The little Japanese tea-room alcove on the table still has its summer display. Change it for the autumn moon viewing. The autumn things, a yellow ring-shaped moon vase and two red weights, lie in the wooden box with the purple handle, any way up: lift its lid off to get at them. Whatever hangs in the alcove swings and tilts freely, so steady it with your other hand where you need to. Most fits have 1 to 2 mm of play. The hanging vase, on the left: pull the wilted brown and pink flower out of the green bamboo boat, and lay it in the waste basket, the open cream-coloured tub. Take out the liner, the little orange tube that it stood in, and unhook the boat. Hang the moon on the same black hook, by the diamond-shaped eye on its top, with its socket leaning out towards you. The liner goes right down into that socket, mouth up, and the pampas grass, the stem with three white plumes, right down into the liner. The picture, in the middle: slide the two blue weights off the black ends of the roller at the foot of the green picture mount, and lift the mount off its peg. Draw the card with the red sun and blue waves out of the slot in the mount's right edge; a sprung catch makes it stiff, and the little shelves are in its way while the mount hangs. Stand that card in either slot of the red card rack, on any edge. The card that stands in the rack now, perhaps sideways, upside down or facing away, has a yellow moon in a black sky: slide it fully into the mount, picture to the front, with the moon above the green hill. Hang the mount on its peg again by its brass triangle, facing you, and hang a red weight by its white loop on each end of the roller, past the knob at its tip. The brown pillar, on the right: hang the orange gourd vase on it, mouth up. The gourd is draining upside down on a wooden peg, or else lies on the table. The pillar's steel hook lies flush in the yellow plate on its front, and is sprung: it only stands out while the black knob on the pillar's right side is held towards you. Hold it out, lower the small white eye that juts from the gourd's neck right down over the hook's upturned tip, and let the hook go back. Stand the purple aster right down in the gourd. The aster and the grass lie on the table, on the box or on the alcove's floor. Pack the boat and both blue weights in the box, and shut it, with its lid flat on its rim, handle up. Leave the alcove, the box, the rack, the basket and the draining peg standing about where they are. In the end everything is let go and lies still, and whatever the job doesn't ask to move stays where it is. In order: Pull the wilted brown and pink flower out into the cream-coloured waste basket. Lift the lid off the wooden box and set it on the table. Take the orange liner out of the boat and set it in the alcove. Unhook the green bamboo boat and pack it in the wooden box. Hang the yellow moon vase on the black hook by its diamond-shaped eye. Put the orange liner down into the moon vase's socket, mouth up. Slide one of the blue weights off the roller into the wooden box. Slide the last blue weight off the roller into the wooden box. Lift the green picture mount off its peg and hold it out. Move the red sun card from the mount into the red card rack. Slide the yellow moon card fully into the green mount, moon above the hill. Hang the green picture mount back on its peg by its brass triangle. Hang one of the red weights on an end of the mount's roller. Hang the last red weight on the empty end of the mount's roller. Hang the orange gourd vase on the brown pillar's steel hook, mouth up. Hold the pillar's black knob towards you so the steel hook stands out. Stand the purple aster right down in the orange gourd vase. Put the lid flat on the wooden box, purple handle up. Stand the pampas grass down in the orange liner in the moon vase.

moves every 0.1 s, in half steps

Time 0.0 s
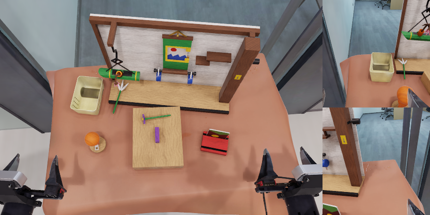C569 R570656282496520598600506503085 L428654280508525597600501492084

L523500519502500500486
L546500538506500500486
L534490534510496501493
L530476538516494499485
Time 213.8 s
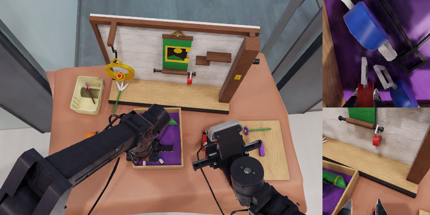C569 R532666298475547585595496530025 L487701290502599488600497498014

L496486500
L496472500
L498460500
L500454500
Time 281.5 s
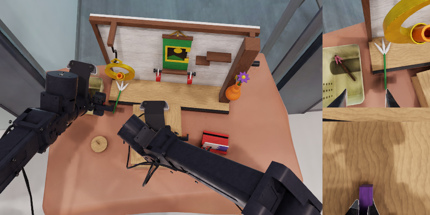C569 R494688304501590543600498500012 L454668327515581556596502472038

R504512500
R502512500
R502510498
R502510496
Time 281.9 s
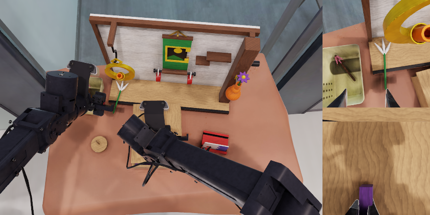C569 R495689305502590544600498500012 L454668327515581556596502472038

R502508496
R502508496
R500502494
R500496494
R502492494
R502486496
R502488496
R502490496
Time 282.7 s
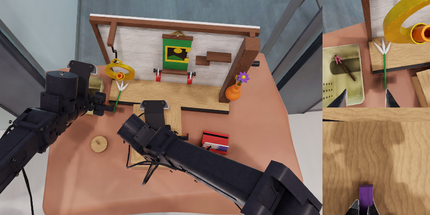C569 R495688305502590543600498500012 L454668327515581556596502472038

R502490496
R502490496
R502490496
R500492498
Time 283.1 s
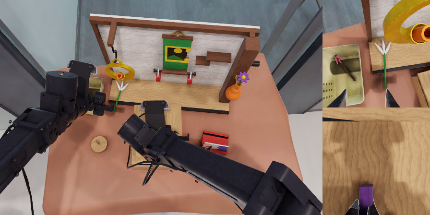C569 R495688304503591542600497501012 L454668327515581556596502472038

R498494500
R498494502
R498494502
R498494504
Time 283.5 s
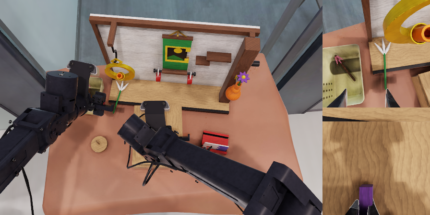C569 R495688304503591542600497501012 L454668327515581556596502472038

R496496504
R496496504
R498496504
R498496504
R498498504
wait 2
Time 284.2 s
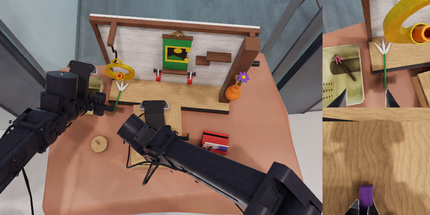C569 R495687304502590543600497501012 L454668327515581556596502472038

hold
hold
R502500498502502500490
R502502494
R502502492
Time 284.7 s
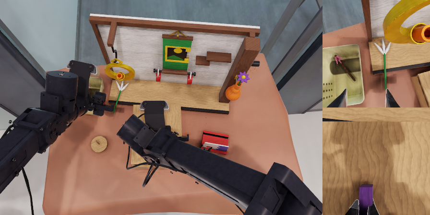C569 R495687304502590543600498500012 L454668327515581556596502472038

R503502490502500500490
R504504494
R504506498
R502508500
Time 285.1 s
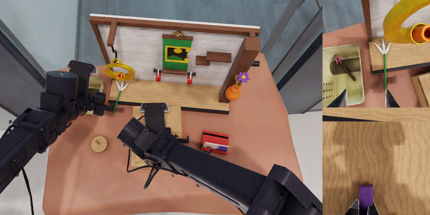C569 R495688303501590544600498501012 L454668327515581556596502472038

R504510498
R504514498
R504516498
R504514500
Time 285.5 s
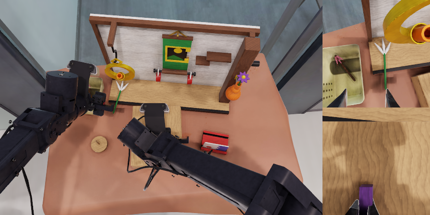C569 R494688303501589545600499501012 L454668327515581556596502472038

R504514498
R506512498
R506510498
R506510498
R506510498
R506510498
R504508498
R504506498
R504506498
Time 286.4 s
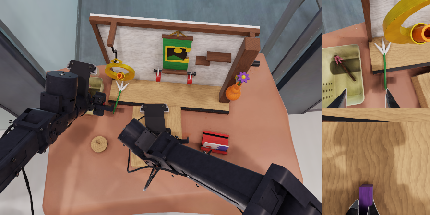C569 R494689303501589545600499500012 L454668327515581556596502472038

R504506498
R504504498
R504504498
R506502498
R506500496
R508500496
R508500498
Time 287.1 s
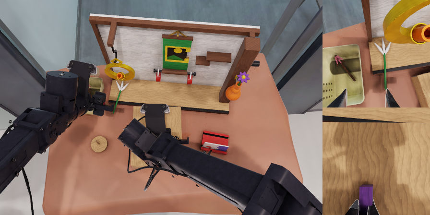C569 R495689303501589545600499500012 L454668327515581556596502472038

R508500496
R508500496
R508502496
R506504496
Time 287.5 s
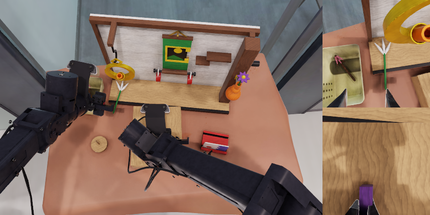C569 R495689303500589545600500500012 L454668327515581556596502472038

R506504496
R506504496
R506504496
R506504496
R506504496
R506504496
R506504496
R506504496
R506500496
R506494496
R508496496
R510496497
R512496497
R512496497
R504494498
R504492498
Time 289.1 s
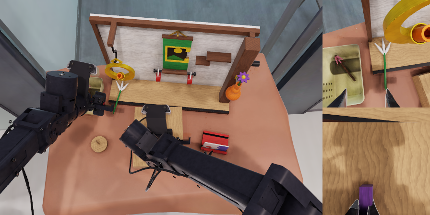C569 R496690303502589545600498500012 L454668327515581556596502472038

R504492498
R504492496
R502494498
R498494498
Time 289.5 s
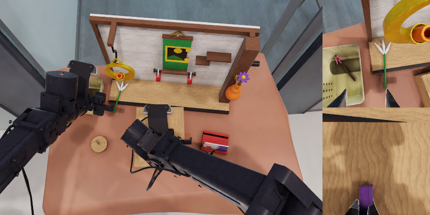C569 R497689303503590544600497500012 L454668327515581556596502472038

R496496500
R496496500
R494496500
R494498500
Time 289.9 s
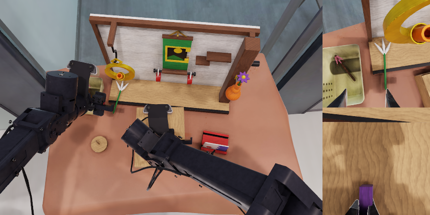C569 R497689302502590544600497500012 L454668327515581556596502472038

R496498502
R496498502
R496498502
R496498502
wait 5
R500502500
R500504500
R500506500
R500508500
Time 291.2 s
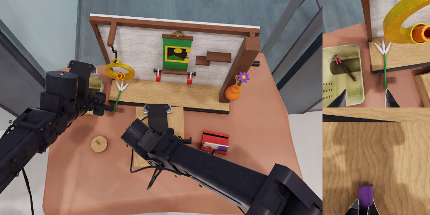C569 R497689303502590544600498500012 L454668327515581556596502472038

R500506500
R502506500
R502506500
R502508498
R502508498
R502506498
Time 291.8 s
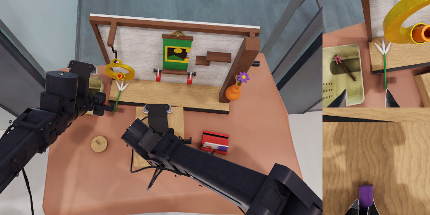C569 R497689303501590545600498500012 L454668327515581556596502472038

R502504498
R500504498
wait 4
R500504500
R500504498500498500518
R500502498500498500518
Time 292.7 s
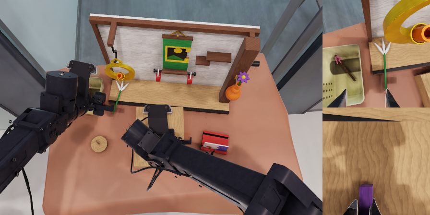C569 R497690303502590545600498500021 L454668327515581556596502472038

R500500500500500500513
hold
hold
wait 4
R502484492
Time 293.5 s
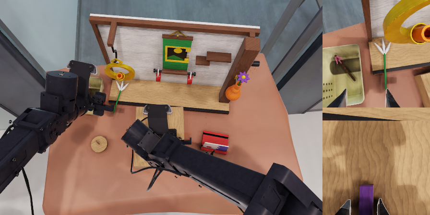C569 R497690303501590545600498500028 L454668327515581556596502472038

R503470482
R501458476
R501456478
R509444486496502502500
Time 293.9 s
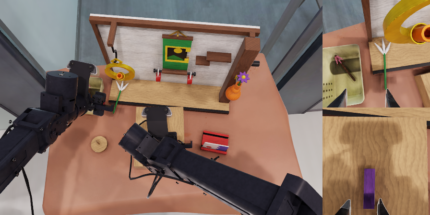C569 R496684299501590544600498501028 L454668327515581556596502472038

R510430495494504504500
R511422511492504508500
R515428521490504509500
R517442523490504507500
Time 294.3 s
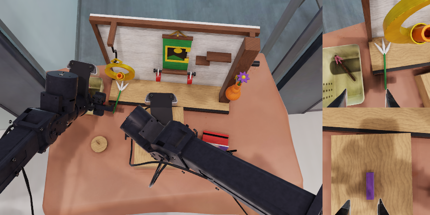C569 R498669302498592540600503497028 L454668327515581556596502472038

R515444525490502505500 L506524490504500500491
R513440529488500507500 L513550479506500498491
R513448527490500505500 L515552479506500498495
R515464521490500503500 L515548489510498497492
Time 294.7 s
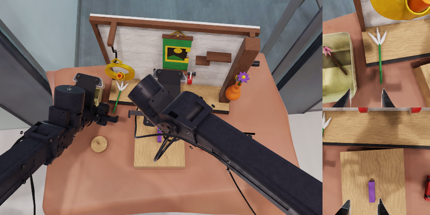C569 R501658309494593535600508495028 L456677323517580558595502470028

R509474514490500503500 L516554491512498497492
R507476514492500504500 L515558489510498499500
R507478514494500502500 L514544493508498498500
R504490506 L510530504508498496500
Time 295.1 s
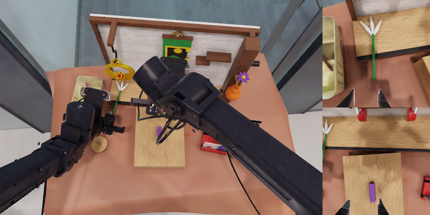C569 R502653312493595532599510493028 L459688320517577561595502470023

L508526508508498496500
R498502496 L506524508506498498500
L506520504
L506516504
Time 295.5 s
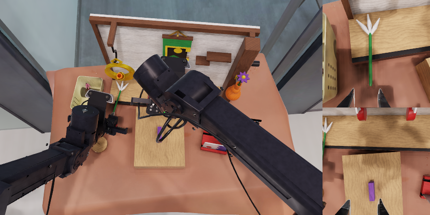C569 R502653312493595531599509494028 L460692322518575563596502471023

L504514502502498498500
L502514502
L502514502504498498500
L502514502
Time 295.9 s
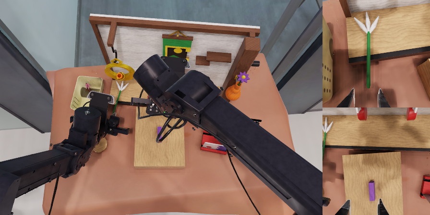C569 R502653312493595531599510494028 L461695322518574564596502471023

L502508500
hold
hold
hold
hold
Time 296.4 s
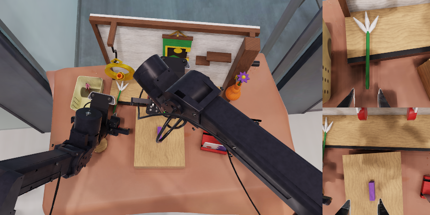C569 R502653312493595531599510494028 L461695322518574565596502471023

hold
hold
hold
L501512510
L503520520
